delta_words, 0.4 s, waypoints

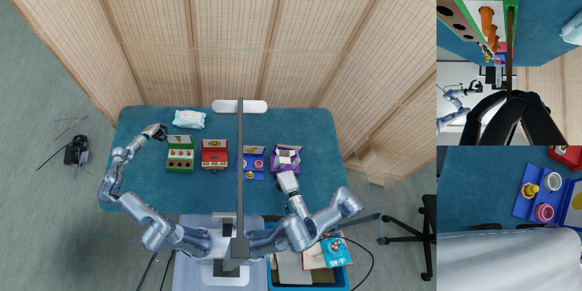R 290 1196 428, -43 87 24, -25 -37 90, 18, tips -6 99 110, -24 114 139, -25 80 84, -39 82 69, -57 80 62. L -270 1183 678, 90 43 -4, 4 1 100, 6, tips 22 96 106, 53 104 134, 46 80 85, 53 84 62, 67 80 48. Camera 1366, 0 88 47, 100 0 0

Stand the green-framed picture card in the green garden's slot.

R open 6t500500499i500500500r500500500 L left 2 down 8 tipaway 0 close 6t500500500i500500500
